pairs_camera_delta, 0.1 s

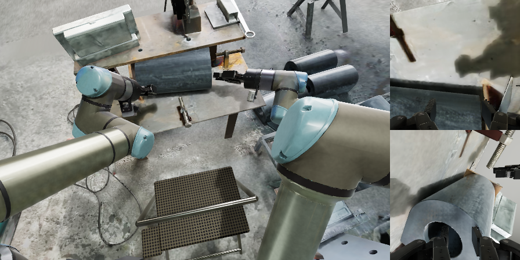R 92 -220 811, -92 -18 36, -37 3 -93, 35. L -196 -142 784, 17 -8 98, -98 13 18, 65. Camera 730, -5 -45 -89

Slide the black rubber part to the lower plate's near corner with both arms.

R: position x=+6 y=+13 z=-1 rotation rx=+0.4 ry=+0.1 rz=-0.1 grip=-2 | L: position x=+8 y=-3 z=-3 rotation rx=+0.3 ry=+0.9 rz=+1.6 grip=+5
